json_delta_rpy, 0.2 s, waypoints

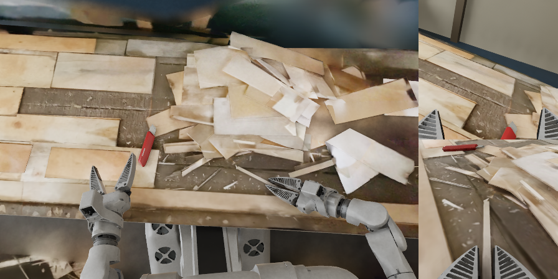R 276 -219 18, 43 69 -57, 85 -53 0, 17. L 344 272 177, 92 3 -40, 16 -94 29, 119. Camera 86 14 1151, 30 -3 -95, -7 -100 1

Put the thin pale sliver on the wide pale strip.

{"right": {"position": {"x": -0.1, "y": 0.0, "z": -2.8}, "rotation": {"roll": -0.1, "pitch": 0.0, "yaw": 0.0}, "grip": 0.09}}
